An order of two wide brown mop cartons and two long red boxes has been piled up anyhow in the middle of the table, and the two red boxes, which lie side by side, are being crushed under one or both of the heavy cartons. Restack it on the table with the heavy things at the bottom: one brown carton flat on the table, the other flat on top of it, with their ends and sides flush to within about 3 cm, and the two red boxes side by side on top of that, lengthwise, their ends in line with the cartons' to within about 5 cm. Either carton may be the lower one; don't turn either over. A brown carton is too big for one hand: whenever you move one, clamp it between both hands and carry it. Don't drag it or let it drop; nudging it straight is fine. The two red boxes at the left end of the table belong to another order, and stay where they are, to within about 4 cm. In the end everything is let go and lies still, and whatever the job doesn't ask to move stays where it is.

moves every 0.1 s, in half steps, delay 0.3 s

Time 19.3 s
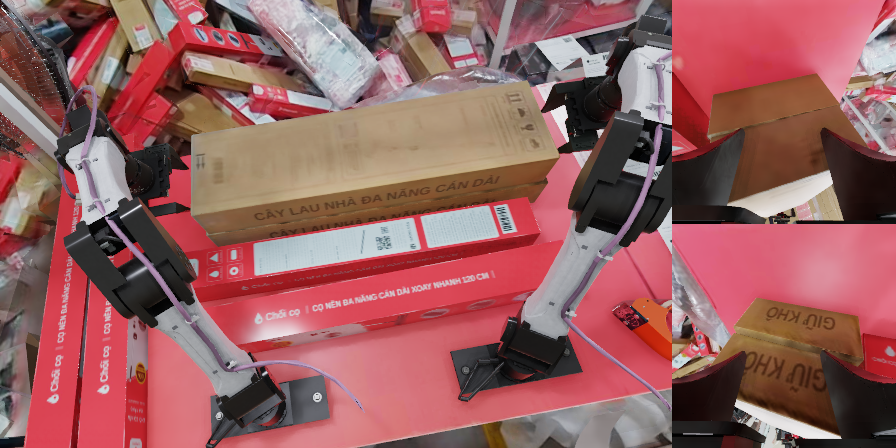C562 R583683393492596528509529405083 L398684368502596529488471595084

R509484396524492501477 L482486387521502507476
R501486391524490501485 L480488383523504507486
R471492392522490501486 L485496391522506505486
R446498397522490501494 L488498402520508504494
R435496422518490502500 L492498431517510506500
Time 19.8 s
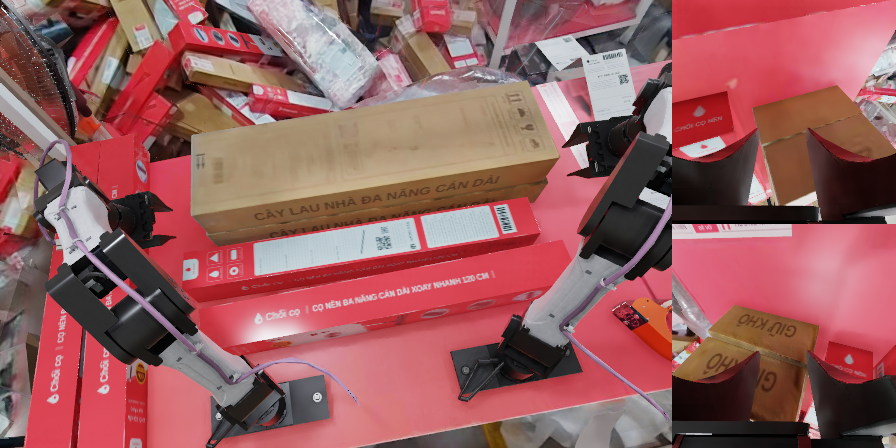C562 R589686376492593535507536407049 L392687348500593537485463592048

R441494442514490502500 L494496453515510506500
R463498471510492501500 L498494480509508505500
R479500487506494501500 L498496496507506505500
R490502497 L500496504506506503500
R494502499 L498496504
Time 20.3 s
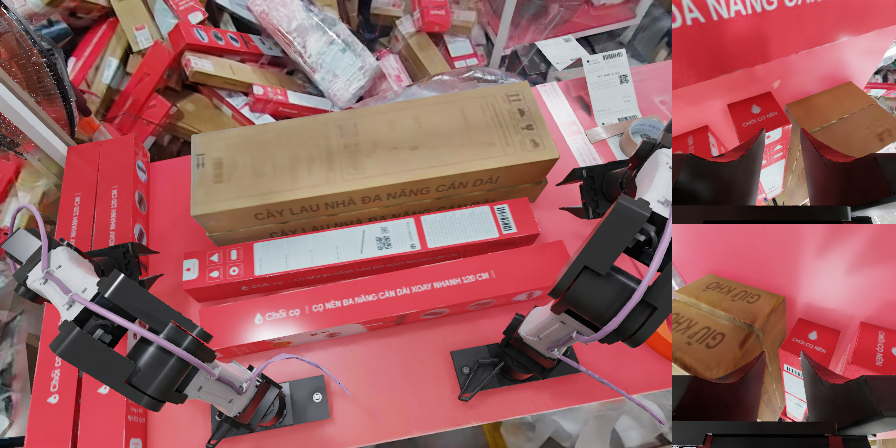C562 R580685358490589544510545411040 L390687329499589546485455588039

R494502499 L496496503
R494500499 L496498503
R494500499 L496498503
R494502499 L496498503
R494500499 L496498503
